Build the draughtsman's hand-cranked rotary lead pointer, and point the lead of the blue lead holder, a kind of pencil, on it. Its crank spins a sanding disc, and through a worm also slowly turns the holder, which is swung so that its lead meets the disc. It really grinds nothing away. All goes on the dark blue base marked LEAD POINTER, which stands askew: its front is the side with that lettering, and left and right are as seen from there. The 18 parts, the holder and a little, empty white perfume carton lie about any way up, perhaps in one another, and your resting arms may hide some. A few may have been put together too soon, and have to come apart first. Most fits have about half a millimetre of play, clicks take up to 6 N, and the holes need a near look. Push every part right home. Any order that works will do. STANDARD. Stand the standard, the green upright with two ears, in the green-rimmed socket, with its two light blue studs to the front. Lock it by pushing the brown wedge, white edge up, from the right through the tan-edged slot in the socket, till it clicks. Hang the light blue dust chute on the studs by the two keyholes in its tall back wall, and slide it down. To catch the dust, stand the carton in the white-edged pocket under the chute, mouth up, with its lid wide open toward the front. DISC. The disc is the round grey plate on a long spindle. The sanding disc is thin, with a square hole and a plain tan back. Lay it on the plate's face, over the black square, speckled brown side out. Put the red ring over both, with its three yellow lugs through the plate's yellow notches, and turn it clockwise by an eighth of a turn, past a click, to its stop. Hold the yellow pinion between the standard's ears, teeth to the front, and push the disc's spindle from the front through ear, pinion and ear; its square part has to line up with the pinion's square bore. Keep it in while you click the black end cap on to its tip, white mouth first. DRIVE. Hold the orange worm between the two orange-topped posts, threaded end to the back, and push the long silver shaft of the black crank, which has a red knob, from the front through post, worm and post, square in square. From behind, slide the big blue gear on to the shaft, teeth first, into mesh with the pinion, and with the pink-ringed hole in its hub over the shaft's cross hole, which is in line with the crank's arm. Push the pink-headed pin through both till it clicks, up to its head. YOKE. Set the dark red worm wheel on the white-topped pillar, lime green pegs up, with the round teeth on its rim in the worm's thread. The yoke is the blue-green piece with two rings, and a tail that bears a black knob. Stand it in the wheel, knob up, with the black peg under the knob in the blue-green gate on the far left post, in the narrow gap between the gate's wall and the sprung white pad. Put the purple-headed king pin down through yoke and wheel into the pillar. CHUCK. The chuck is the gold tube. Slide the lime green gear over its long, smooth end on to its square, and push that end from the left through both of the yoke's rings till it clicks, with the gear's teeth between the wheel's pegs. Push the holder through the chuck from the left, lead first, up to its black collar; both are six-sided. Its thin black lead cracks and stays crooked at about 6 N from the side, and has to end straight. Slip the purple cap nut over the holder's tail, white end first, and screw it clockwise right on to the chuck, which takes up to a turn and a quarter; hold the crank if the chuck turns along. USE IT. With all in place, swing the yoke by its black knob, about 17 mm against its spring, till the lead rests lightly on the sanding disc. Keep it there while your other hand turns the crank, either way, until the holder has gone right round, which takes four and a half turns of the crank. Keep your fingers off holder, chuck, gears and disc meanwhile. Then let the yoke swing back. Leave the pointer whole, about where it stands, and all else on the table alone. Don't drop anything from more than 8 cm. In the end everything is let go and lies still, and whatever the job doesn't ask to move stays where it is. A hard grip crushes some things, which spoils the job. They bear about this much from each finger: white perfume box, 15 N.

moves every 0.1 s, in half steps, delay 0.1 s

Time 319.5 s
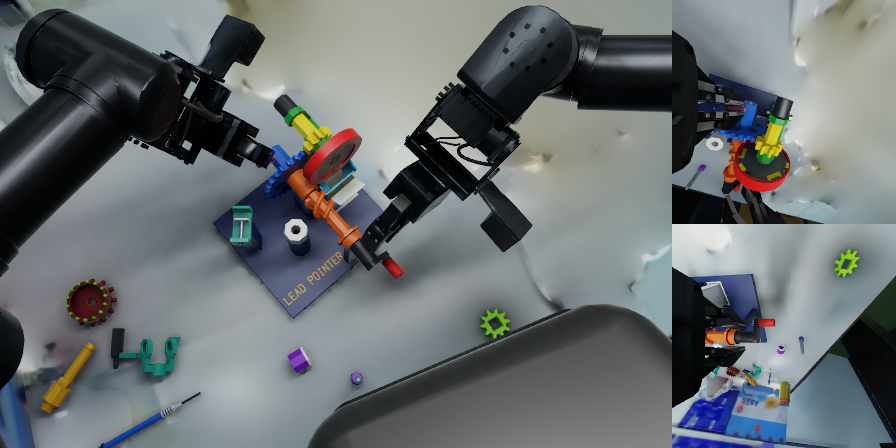C576 R511686289452577458442437449032e604608296 L472686318540592506579469447011e427601251

L506508508
L506506508
L506502506
L507500504
L507500504
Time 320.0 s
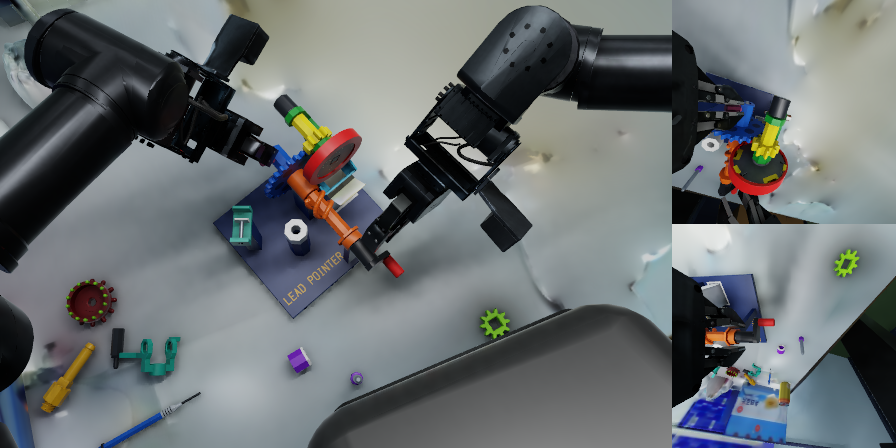C576 R511686289452577458442437449032e604608296 L473687319540592506579469447011e428601252

L505500504
L505500504
L505500504
L505500504
L505500504
L505500504
L505500504
L503500503501500498514
L500500500500500500510
L501500498500500500507
L501502496
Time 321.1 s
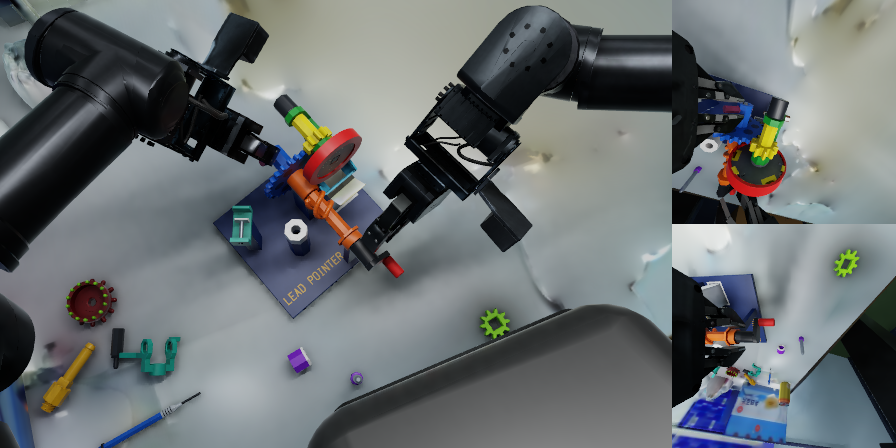C576 R511686289452577458442437449032e604608296 L473687320539592507579470447020e428601252

L495484496
L487468494
L483458494
L485460495
L492476497
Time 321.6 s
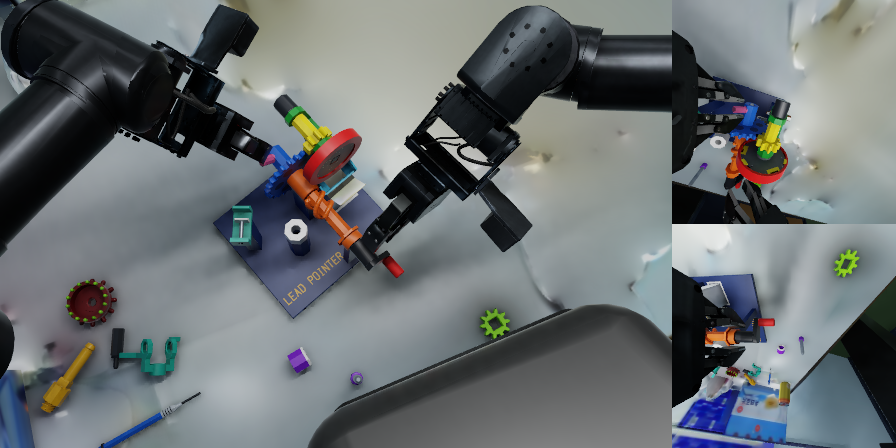C576 R511686289452577458442437449032e604608296 L470681319539592507579470447020e425598251

L499490497
L501500496
L501500496
hold
hold
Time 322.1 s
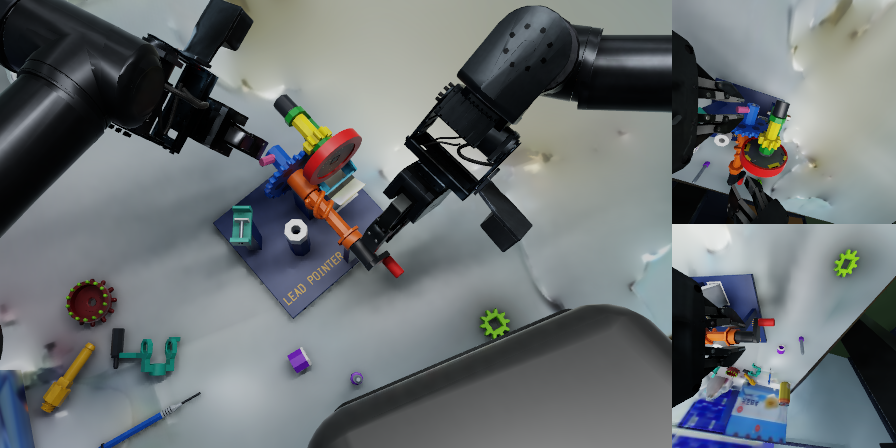C576 R511686289452577458442437449032e604608296 L470679319540592507579470447020e424597250

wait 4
L481500487497492503540
L462498476496486505540
L446498467496480507540
L441500461496478507537
L442500459494478506525
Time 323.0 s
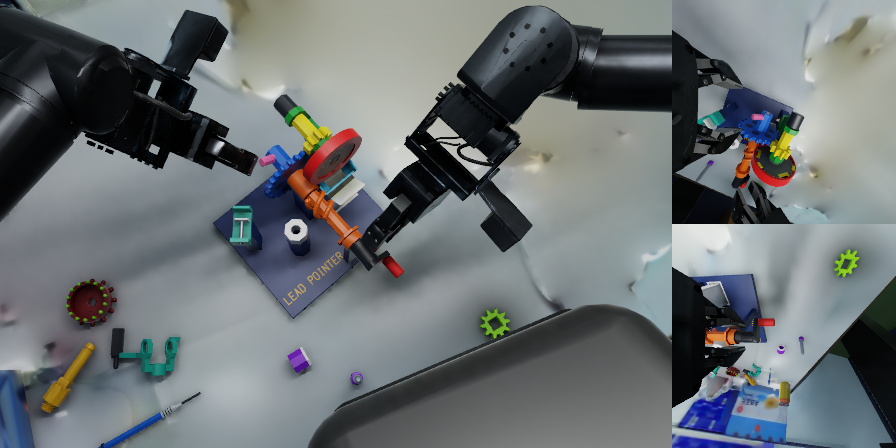C576 R511686289452577458442437449032e604608296 L460679313534594508587472459074e418598245

L442504459494478506513
L441508461496480507500
L440512458494478506500
L440518458494478506500
L440522460493478508500
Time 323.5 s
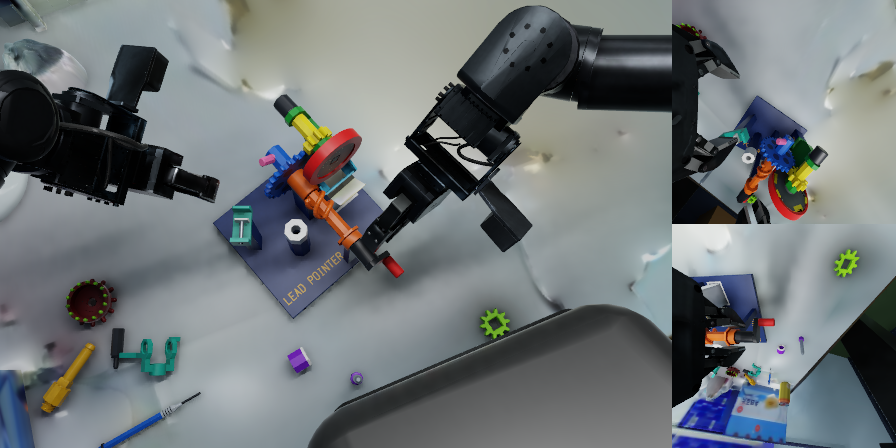C576 R511686289452577458442437449032e604608296 L445681302526596508595476478087e409599235

L441524461493478508500e474496464
L443526462496480507500e476496464
L440530458495480509500
L442530459493480508500
L445536458493480508500
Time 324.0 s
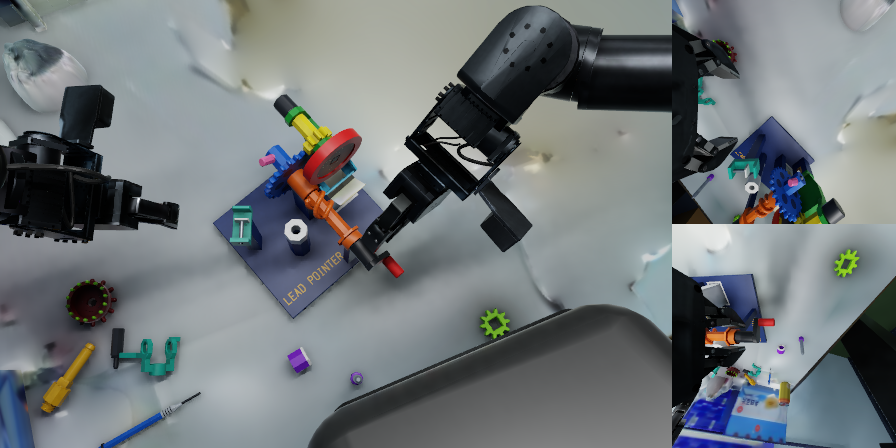C576 R511686289452577458442437449032e604608296 L430688293518598507598482497087e403600225

L445536462494480506500
L447538459494480506500
L445540462493480508500
L446544460493480508500
L450544462494480506500
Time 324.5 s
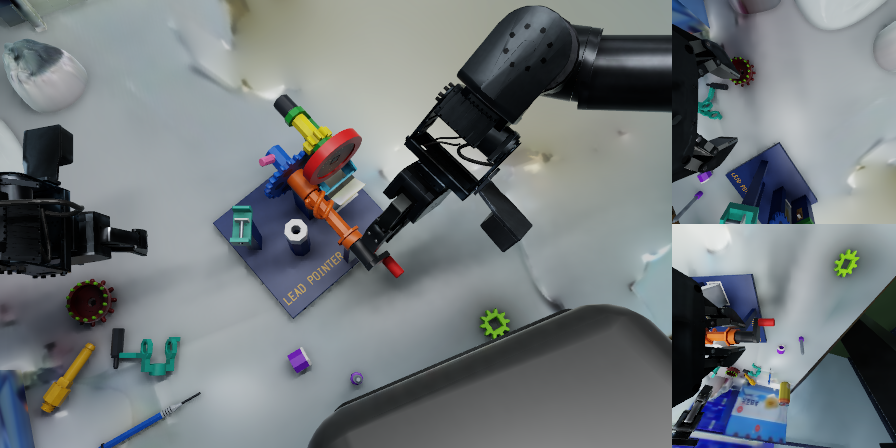C576 R511686289452577458442437449032e604608296 L418696285511599505598488514087e401602219

L450548462494480506500
L449550464494482506500
L455546466494484506500
L470530475496490505500
L475526479497492503500
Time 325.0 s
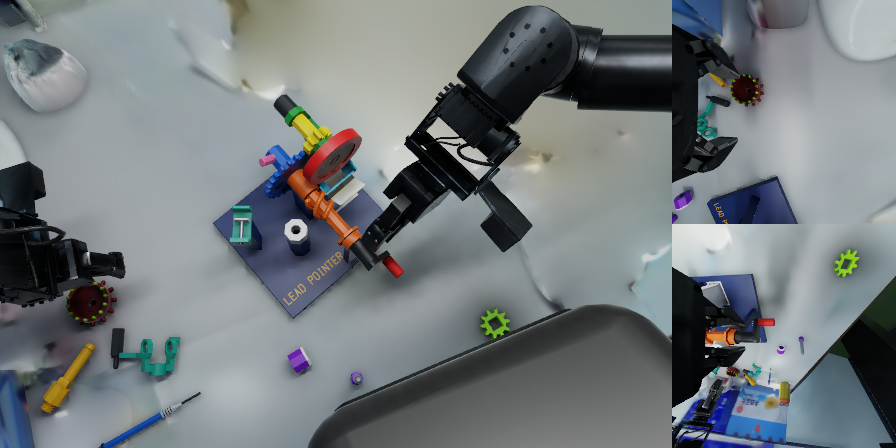C576 R511686289452577458442437449032e604608296 L407706277506600502596494528087e400605215

L474526483497490503500
L474526483497490503500
L482520485499494504500
L487516489499496504500
L489514490497496501500
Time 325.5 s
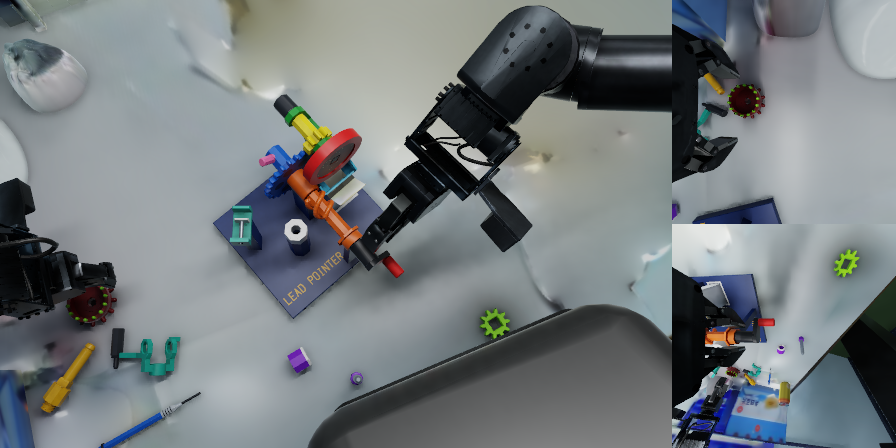C576 R511686289452577458442437449032e604608296 L402711273503600501594497535087e401607214

L488512492
L492510493499496502500
L494510494
L492510491
L492508493499496502500
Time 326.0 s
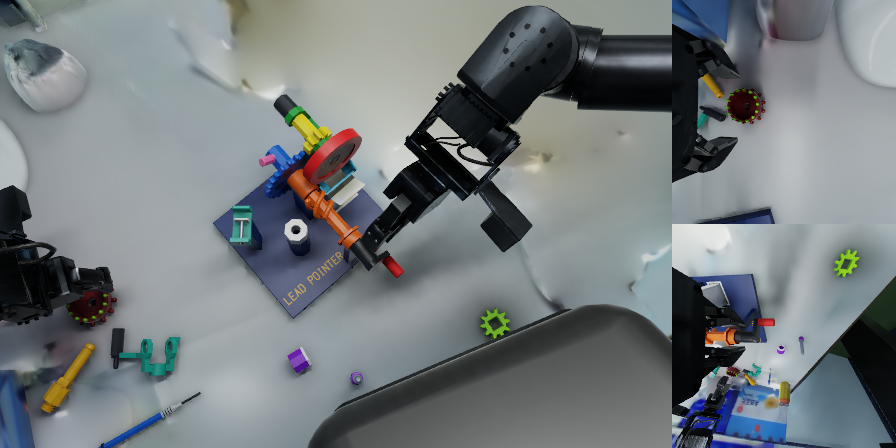C576 R511686289452577458442437449032e604608296 L400714272502600500593498537087e401608214

L494506494
L495504496
L494502498
L496502499
hold
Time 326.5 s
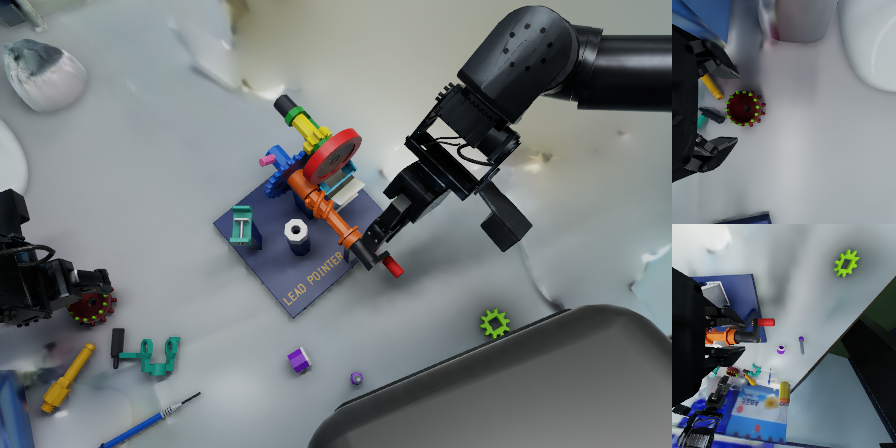C576 R511686289452577458442437449032e604608296 L399714271502600500592498539087e401608213

hold
L498506499
L500510500
L502512501
L504512501
L502512501
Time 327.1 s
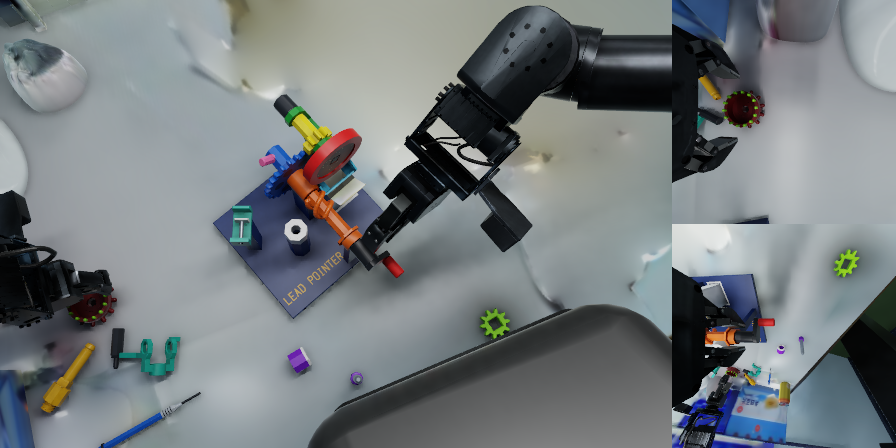C576 R511686289452577458442437449032e604608296 L399716271501600500592499539087e401609214

L502512501
L502512501
L502512501502502501500
L503510499
L505510498
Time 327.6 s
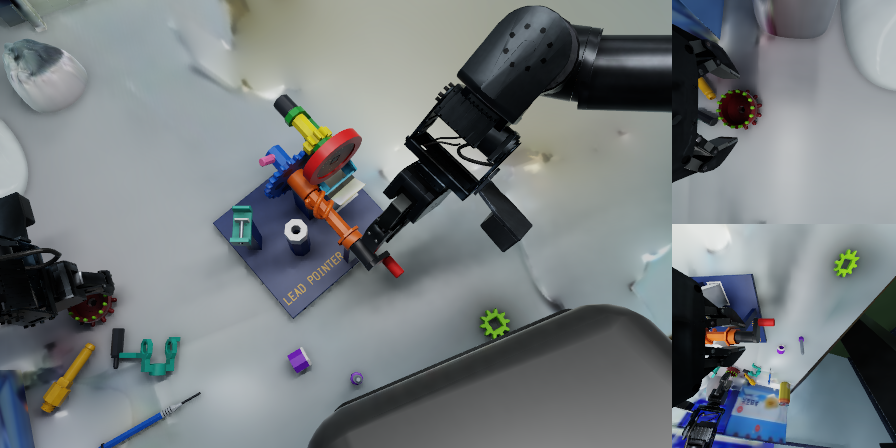C576 R511686289452577458442437449032e604608296 L398719271501600501592499538087e402610215

L501510498
L500512500
L502512501
L502512501
L502512501
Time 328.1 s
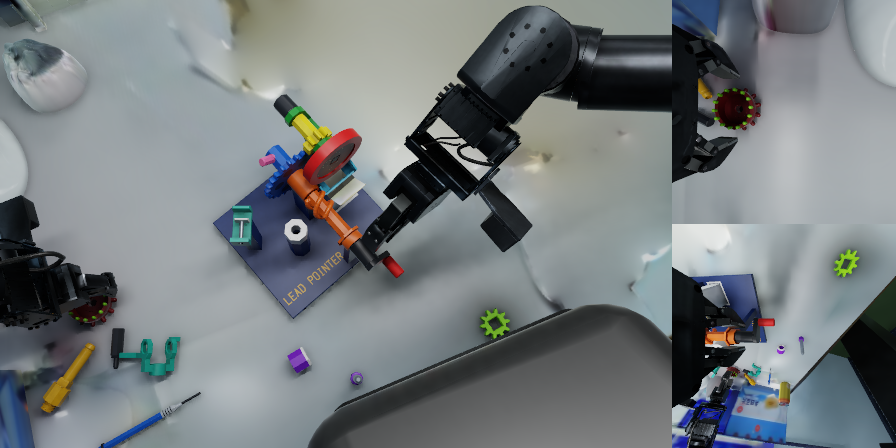C576 R511686289452577458442437449032e604608296 L399721271501600501592499538087e403611215

L502512501
L503512499
L503512499
L502512501
L502508501
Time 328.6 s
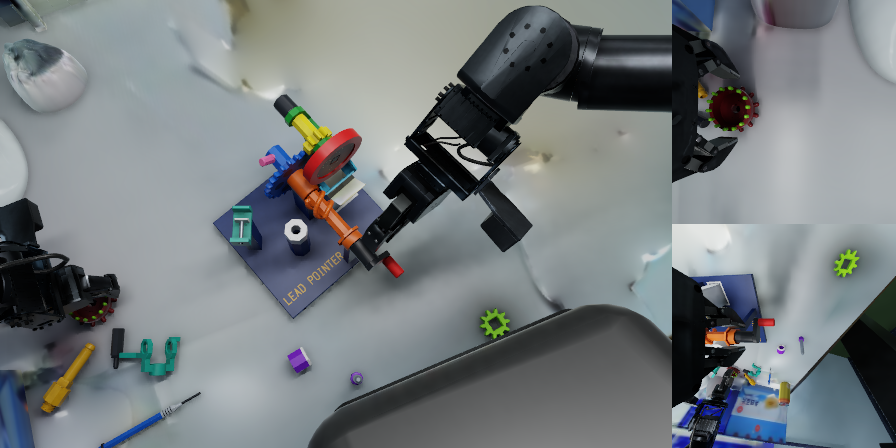C576 R511686289452577458442437449032e604608296 L399724271501600501592499538087e404612216

hold
hold
hold
L502500501500500500460
L502500501500500500460
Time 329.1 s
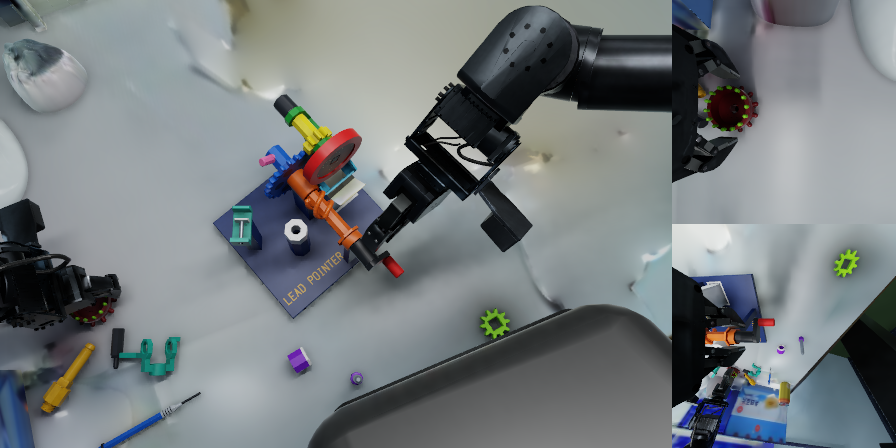C576 R511686289452577458442437449032e604608296 L399725271501600501592499538082e404613217

L502500501500500500464
L502500501500500500475
L502500501500500500475
L502500501500500500475
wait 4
L502478501
L502456501
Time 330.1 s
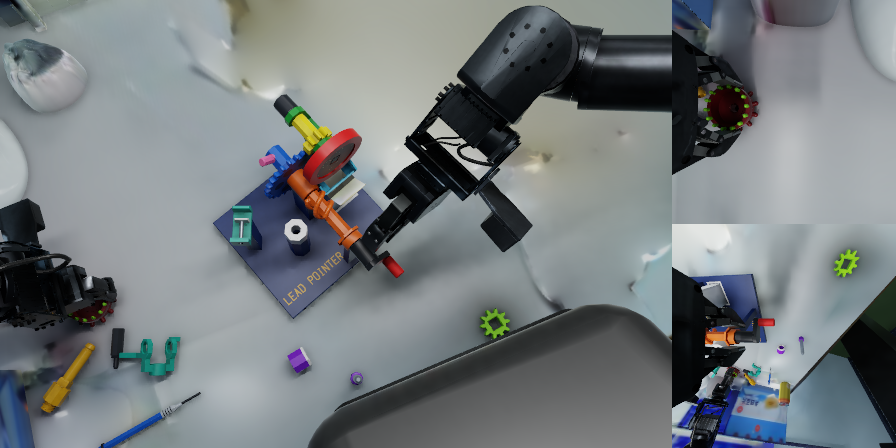C576 R511686289452577458442437449032e604608296 L399724271501600500592499538066e403612216

L516426508502506501490
L539408515502512501490
L557404524503518499490
L557406526502518501490
L559408524502518501490
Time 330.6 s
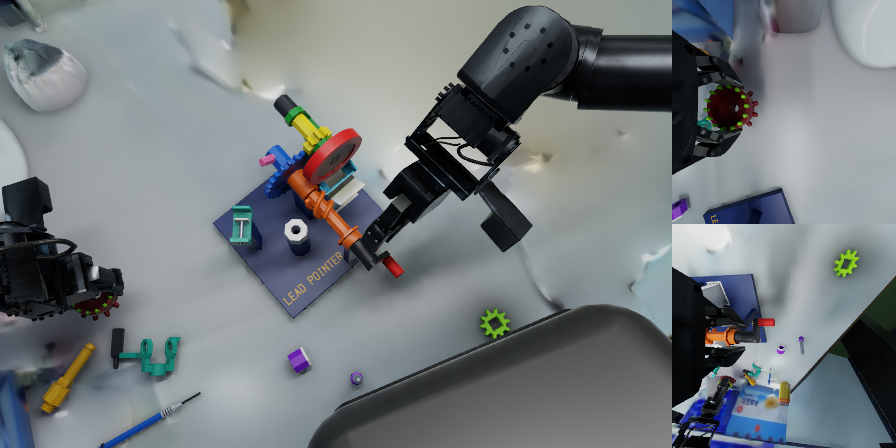C576 R511686289452577458442437449032e604608296 L409706273501600499595499530066e400606212

L564410524502520501490
L568418525502520501490
L571422526502522501490e506490521
L581428530502524501490e511494531
L586434532503524499490
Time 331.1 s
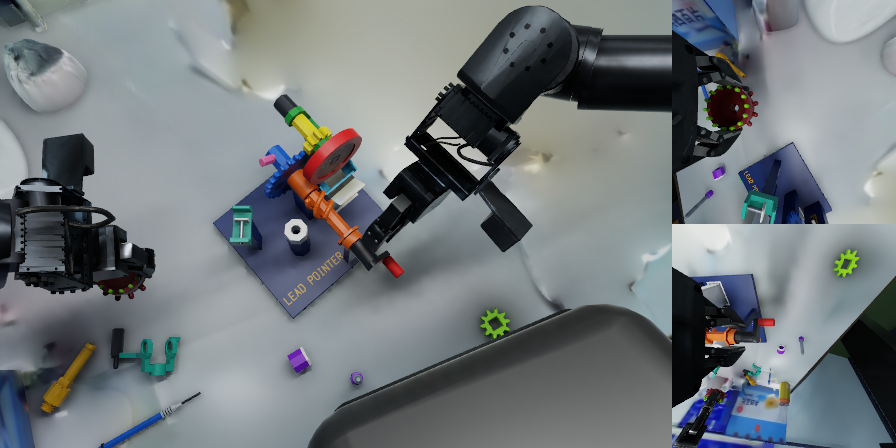C576 R511686289452577458442437449032e604608296 L429684279501600499599500511066e400601217

L578450526503524499490
L566464523502520501490
L561470519500518500490
L563476519500520500490
L565480520501520503490
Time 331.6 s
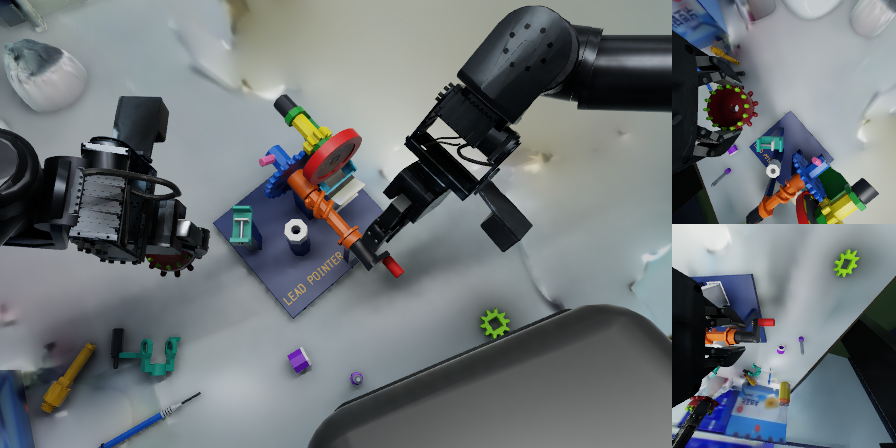C576 R511686289452577458442437449032e604608296 L446675283501600499600498494066e404599226

L565484520502520501490
L567492521500520500490
L567500521500518500490
L567506521500518500490
L563516519499518502490e545498549
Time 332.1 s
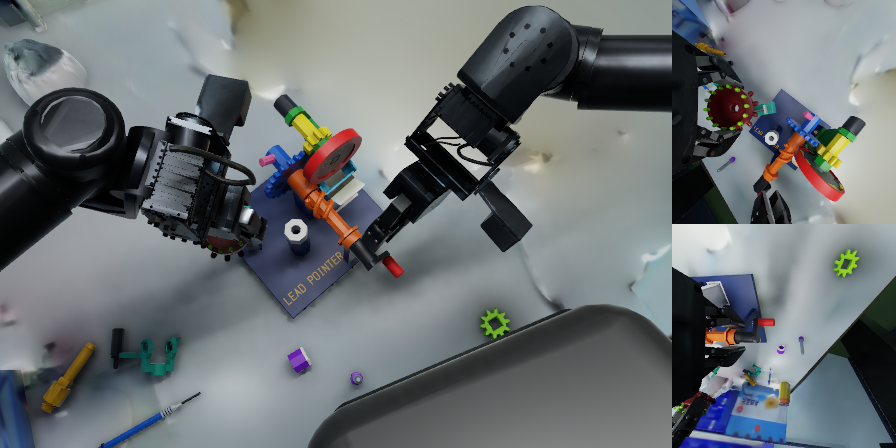C576 R511686289452577458442437449032e604608296 L466673289501600499597498475066e414600240

L559524518499518502490e547502548
L551522517501516503490
L534514512500510500490
L523520506498506499490
L515526507500504500490
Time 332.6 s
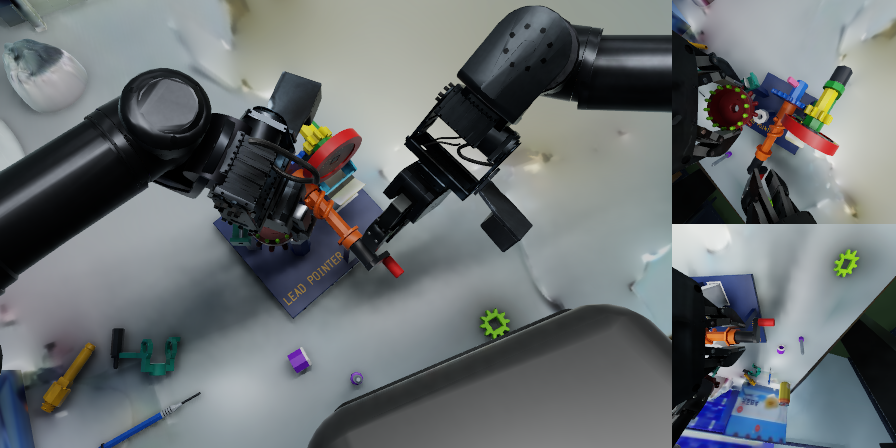C576 R511686289452577458442437449032e604608296 L478678292501600499593499464066e423601248

L517524506500504500490
L513518505500504500490
L511514506
L507512504
L505510504500502500490
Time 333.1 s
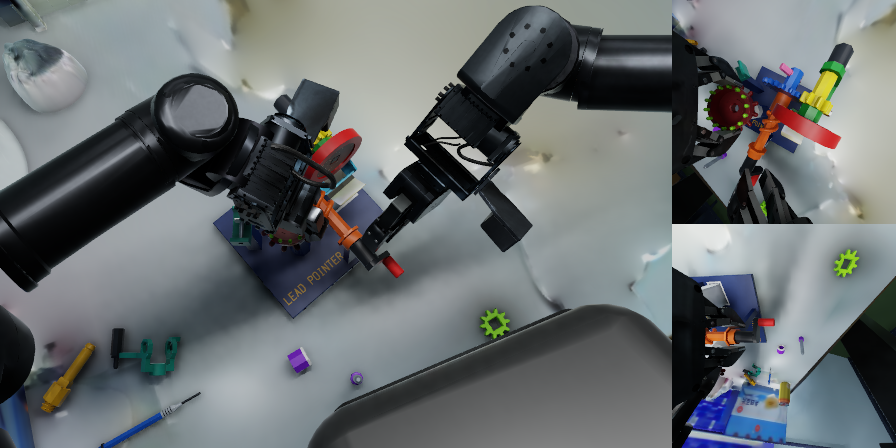C576 R511686289452577458442437449032e604608296 L481683293501600499592499461066e427605250

L503508503
L505506504
L505508504500502500490
L502506505
hold
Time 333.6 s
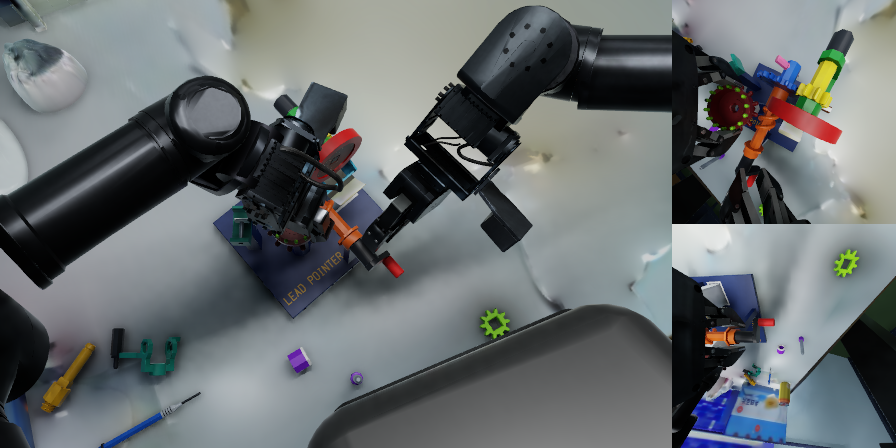C576 R511686289452577458442437449032e604608296 L483685293501600499591499459066e429606251

hold
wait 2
L497502501
L497504501
L498508499
L498510499
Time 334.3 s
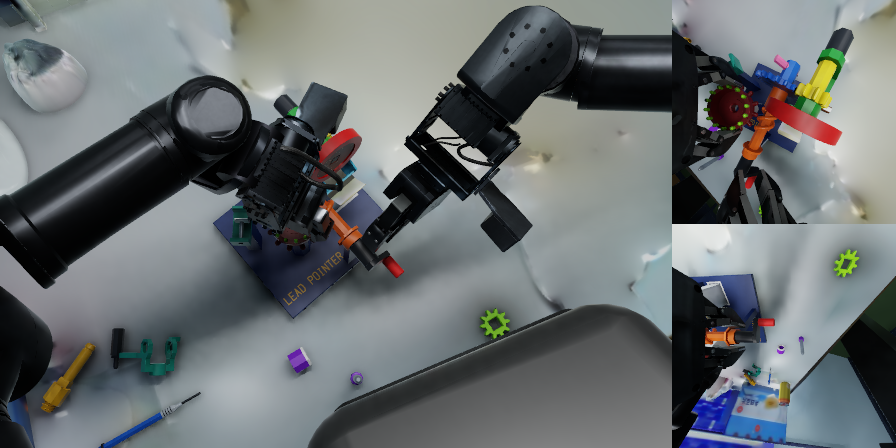C576 R511686289452577458442437449032e604608296 L483686293501600499591499459066e429606251

L500508500
L500508500
L500510500
L500508500
L500508500
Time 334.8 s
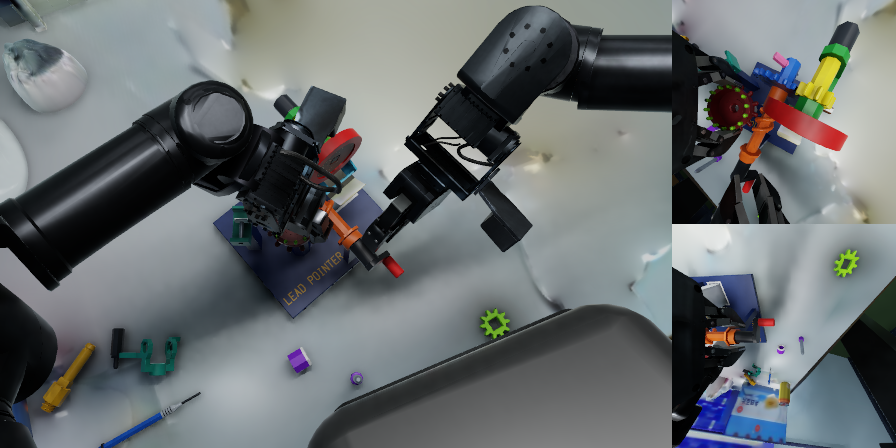C576 R511686289452577458442437449032e604608296 L483688294501600499591499459066e430607251

L500510500
L501508498
L501506498
L500508500
L500508500
